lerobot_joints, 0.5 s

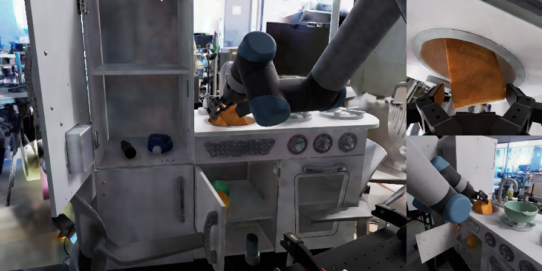R joints -188 -52 102 -190 -96 165, 775 3 299, 74 -21 -64, 4 96 -27, 82. Camera -50 518 494, 85 -45 -26, -47 -88 0
{"j1.pos": -187.7, "j2.pos": -52.3, "j3.pos": 101.6, "j4.pos": -189.6, "j5.pos": -96.2, "j6.pos": 164.9, "grip.pos": 96}

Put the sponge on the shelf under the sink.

{"j1.pos": -188.0, "j2.pos": -51.5, "j3.pos": 100.8, "j4.pos": -189.6, "j5.pos": -96.1, "j6.pos": 164.7, "grip.pos": 49}
